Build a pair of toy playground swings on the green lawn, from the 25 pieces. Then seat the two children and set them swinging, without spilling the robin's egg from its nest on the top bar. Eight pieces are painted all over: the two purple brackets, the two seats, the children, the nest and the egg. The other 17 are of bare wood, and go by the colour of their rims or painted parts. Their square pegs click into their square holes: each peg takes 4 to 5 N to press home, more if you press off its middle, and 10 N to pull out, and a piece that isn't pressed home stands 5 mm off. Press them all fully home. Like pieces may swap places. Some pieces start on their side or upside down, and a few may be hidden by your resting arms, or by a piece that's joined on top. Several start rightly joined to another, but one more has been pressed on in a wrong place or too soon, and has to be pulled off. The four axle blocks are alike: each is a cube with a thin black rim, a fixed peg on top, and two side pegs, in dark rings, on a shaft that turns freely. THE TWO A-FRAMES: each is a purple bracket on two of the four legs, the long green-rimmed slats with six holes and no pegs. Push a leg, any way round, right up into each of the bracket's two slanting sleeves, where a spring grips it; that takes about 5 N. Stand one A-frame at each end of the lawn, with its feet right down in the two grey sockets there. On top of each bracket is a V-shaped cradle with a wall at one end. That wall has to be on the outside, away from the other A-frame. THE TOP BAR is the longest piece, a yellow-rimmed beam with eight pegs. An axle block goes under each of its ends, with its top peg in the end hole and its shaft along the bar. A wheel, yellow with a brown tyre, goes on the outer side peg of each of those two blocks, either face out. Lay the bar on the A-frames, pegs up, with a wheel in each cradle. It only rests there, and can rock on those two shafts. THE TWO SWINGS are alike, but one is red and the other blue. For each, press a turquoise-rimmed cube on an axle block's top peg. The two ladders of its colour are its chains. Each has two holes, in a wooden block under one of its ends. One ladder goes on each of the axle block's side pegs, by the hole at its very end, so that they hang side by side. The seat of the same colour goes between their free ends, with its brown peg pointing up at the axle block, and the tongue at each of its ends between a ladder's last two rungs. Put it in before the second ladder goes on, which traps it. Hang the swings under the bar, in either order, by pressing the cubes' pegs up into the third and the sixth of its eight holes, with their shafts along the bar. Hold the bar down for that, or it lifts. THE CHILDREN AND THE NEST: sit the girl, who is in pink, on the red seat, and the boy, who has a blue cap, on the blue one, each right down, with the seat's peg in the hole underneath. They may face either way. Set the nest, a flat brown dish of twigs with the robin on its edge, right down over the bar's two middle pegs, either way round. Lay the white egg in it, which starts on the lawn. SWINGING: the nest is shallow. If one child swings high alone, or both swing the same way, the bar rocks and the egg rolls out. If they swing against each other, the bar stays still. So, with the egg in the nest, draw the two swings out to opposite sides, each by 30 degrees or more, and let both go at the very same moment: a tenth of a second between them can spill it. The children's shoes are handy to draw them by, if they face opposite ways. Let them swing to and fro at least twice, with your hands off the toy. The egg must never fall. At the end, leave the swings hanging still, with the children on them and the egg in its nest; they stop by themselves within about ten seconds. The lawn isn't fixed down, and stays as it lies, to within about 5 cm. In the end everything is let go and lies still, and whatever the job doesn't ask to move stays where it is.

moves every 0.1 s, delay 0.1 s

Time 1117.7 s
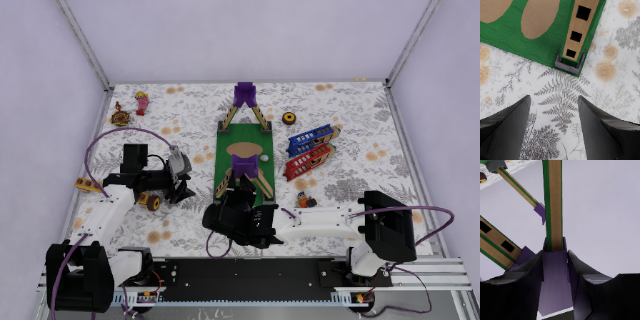C560 R493690348480544587408462499025 L460712349581551530534502406053

R499510499
R499510500
R498508501
R497508501
R497509501
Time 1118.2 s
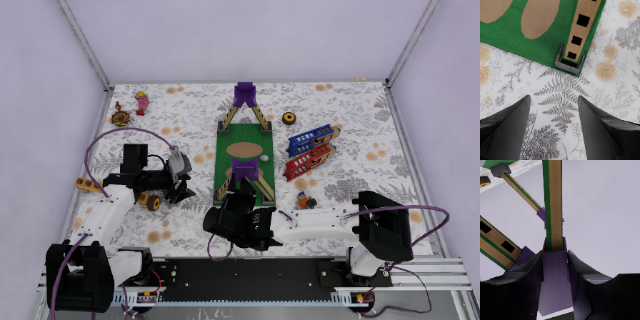C560 R493694348481545587407463499025 L460712349581551530534502406053

R497516499498499500490
R498523497496498498490
R499527496493497497490
R500531494491496495490
R500535493489495494490
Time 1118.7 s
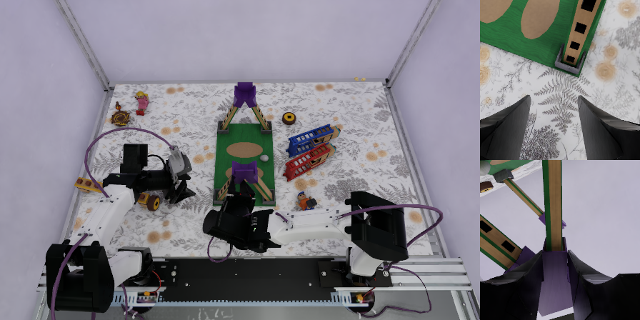C560 R493697348482545587407463499025 L460712349581551530534502406053

R501541491487494493490
R501540491487494493490
R502539492488494492490
R501539491487494492490
R501539491487494492490
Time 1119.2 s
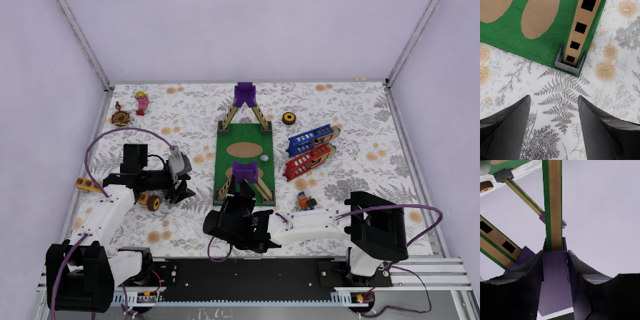C560 R493697348482544588407463499025 L460712349581551530534502406053

R501539491487494492490
R501539491487494492490
R501539491487494492490
R501539491487494492490
R501539491487494492490
R501539491487494492490
R500525494491496495490
R499512498496497498490
R499501500499499500490
R498491501501500502490
R498494501
R498497501500499501490
R498497501
R498497501
R498497501
R498496500
R498497500
R498497500
R498497500
R498497500
R498497500
R498497501
R498497500
R498497500
R499497500
R499497500
R499497500
R499497500
R499497500
R499498500
R499498500
R499497501
R499497501
R499497500
R499497500
R499497500
R499498501
R499498501
R499499500
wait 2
R500500501500500501514
R500499501500500501512
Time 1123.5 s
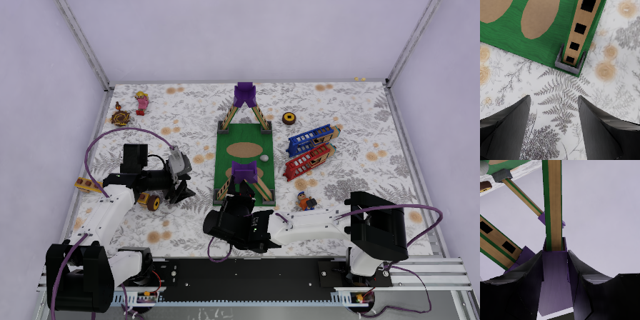C560 R493697348481544588407463499025 L460712349581551530534502406053

R500500500500500501511
hold
R502503500
R502503500
R502503500
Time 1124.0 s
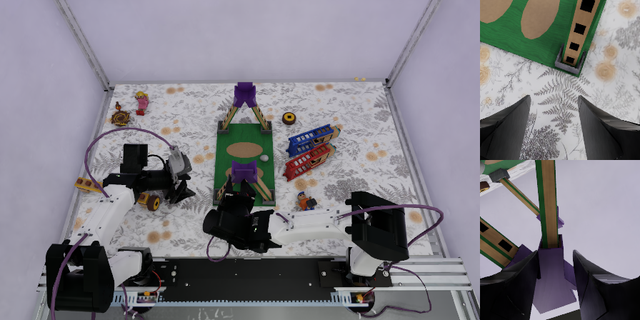C560 R492696348480543588408461498037 L460712349581551530534502406053

R502503500
R502503500
R502503500
R502503497
R502503494
R502503489
R502503485
R502501481
R503499479
R503493477
R502486477
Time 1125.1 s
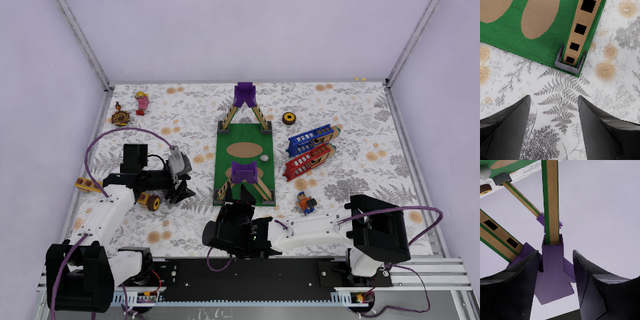C560 R492698340479545587407463496037 L460712349581551530534502406053

R503475479500503501500
R505468482500503501500
R507474489501503500500
R508483495501503499500
R508494499501503498500
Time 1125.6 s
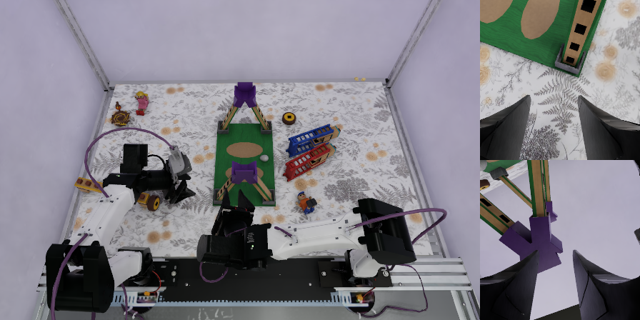C560 R491689334478545587408460497037 L460712349581551530534502406053

R505498499501503498500
R503497499
R501497499
R500497499
R500497499
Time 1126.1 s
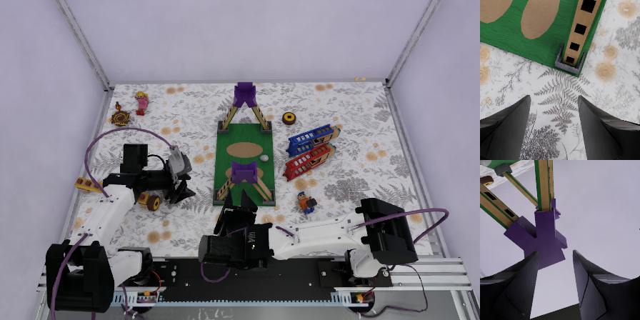C560 R492689334480545587408461498037 L460712349581551530534502406053

R500497499
R500497499
R499497499
R499497499
R499497499
R499497499
R500497499
R499499499
hold
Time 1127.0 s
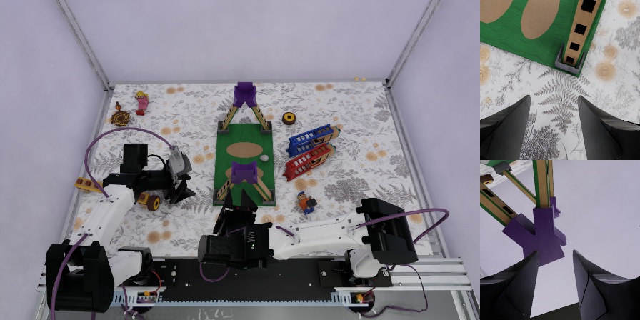C560 R492688334480544587408460499037 L460712349581551530534502406053

R500503500
R500503500
R500503500
R499503500
R499503500
R499503500
R499503500
R499503500
R499503499
R500501499
hold
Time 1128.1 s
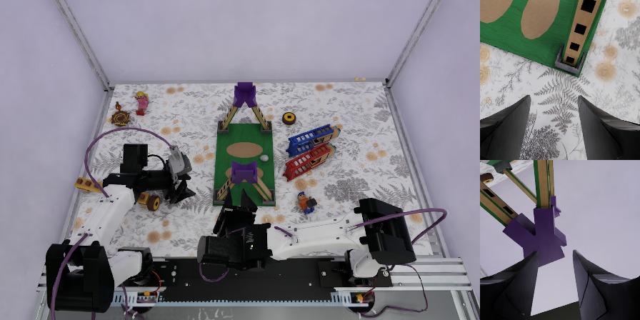C560 R492688334481544588408462499037 L460712349581551530534502406053

hold
hold
L500500500499497500500
L500500500499494500500
L497498501499487499500
L494498501499481500500
